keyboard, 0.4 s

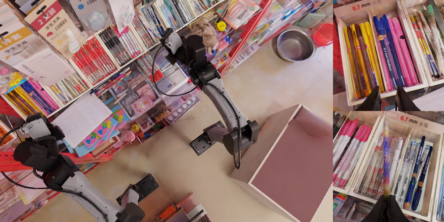R -14 709 446, -69 28 67, 63 -23 74, 5. L -450 702 123, -49 36 80, 87 19 45, 18. Camera 802, 0 98 22, 100 0 0

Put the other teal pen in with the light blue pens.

R> d27 r6 w42 k1 e8 j5 x5 L> x1
